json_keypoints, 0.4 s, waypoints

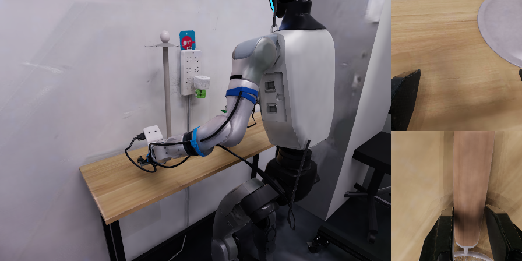R 248 -64 13, 0 0 -100, 82 57 0, 22. L 266 289 43, 83 -20 -53, -21 -98 5, 80. Camera -348 575 432, 73 -55 -40, -60 -80 0
{"right": {"points": [247.6, -63.8, 133.1, 230.4, -75.9, 13.1, 265.0, -51.7, 13.1]}, "left": {"points": [166.7, 313.8, 105.8, 255.6, 240.5, 45.5, 276.2, 338.0, 40.1]}}

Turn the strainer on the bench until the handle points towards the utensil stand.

{"right": {"points": [245.4, -69.8, 134.1, 235.3, -71.5, 14.1, 255.2, -69.8, 14.1]}}
